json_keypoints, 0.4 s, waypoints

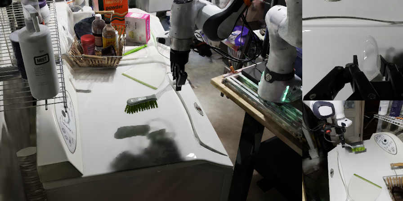R 493 -56 145, 3 0 -100, 28 96 1, 39. Camera 1131 873 920, -39 -69 -60, -87 49 0
{"arm": {"points": [489.7, -56.1, 265.3, 485.2, -84.7, 145.1, 501.7, -27.7, 145.5]}}

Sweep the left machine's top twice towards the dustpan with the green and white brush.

{"arm": {"points": [581.2, 26.1, 246.6, 578.8, 16.5, 126.6, 584.8, 35.6, 126.6]}}
